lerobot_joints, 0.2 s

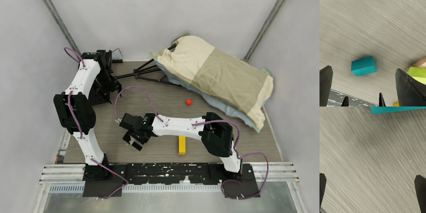R joints 71 118 93 -43 5 13, 152 118 59, 20 31 -93, 84 -54 0, 87. L joints -2 113 105 -82 0 -42, 348 266 145, 0 0 -100, 63 -77 0, 62. Camera -111 12 854, 49 2 -87, -1 -100 -3
{"right_j1.pos": 71.2, "right_j2.pos": 118.3, "right_j3.pos": 92.7, "right_j4.pos": -42.9, "right_j5.pos": 5.5, "right_j6.pos": 12.6, "right_grip.pos": 100, "left_j1.pos": -2.1, "left_j2.pos": 113.1, "left_j3.pos": 105.4, "left_j4.pos": -82.2, "left_j5.pos": 0.5, "left_j6.pos": -41.5, "left_grip.pos": 71}

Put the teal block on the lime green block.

{"right_j1.pos": 69.7, "right_j2.pos": 121.9, "right_j3.pos": 98.4, "right_j4.pos": -45.0, "right_j5.pos": 4.4, "right_j6.pos": 9.9, "right_grip.pos": 100, "left_j1.pos": -2.1, "left_j2.pos": 113.1, "left_j3.pos": 105.4, "left_j4.pos": -82.2, "left_j5.pos": 0.5, "left_j6.pos": -41.5, "left_grip.pos": 71}
